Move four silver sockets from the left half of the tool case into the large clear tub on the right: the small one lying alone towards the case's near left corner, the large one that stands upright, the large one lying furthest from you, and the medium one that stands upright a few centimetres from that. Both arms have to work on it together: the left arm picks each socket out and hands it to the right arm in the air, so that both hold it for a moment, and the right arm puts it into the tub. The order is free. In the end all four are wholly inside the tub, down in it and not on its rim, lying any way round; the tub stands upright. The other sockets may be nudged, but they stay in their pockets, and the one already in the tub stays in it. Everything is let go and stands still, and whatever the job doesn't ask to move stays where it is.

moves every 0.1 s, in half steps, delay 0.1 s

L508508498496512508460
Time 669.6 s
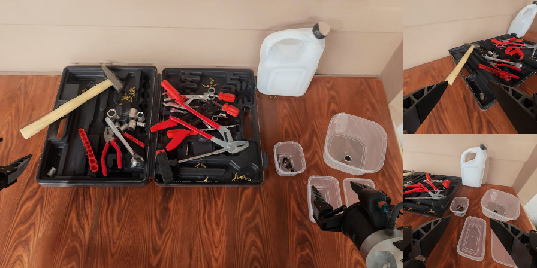C562 R572665303487557581599501515080e550655184 L399664326538558572587504450080e412657219

L516514495493524516460
L518520493489536525460e417460491
L518522493486544531479e402444495
L513528489484546533491
L518524491486546531500
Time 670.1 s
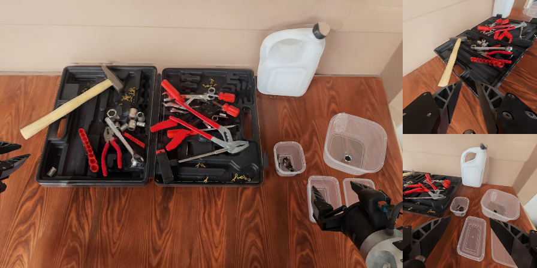C562 R572665303487557581599501515080e550655184 L403667325544571555567515428026e398649219

L514520493486544531500e419430525
L514516495486546531500e416416531
L509522489484546533500
L510522491486544533500
L510518495488544533500e449416553
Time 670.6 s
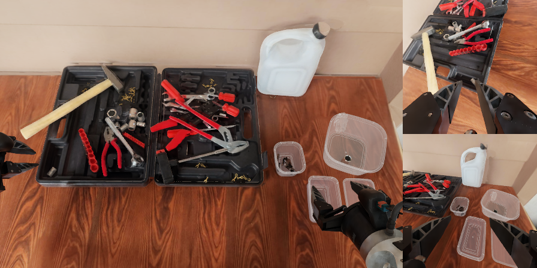C562 R572665303487557581599501515080e550655184 L407672323539588528527518405026e380632228

L510518495486546531500e453404559
L504522494486546533500
L504522496488544533500
L504522500488544531500e508484564
L504524504488546531500e508472566
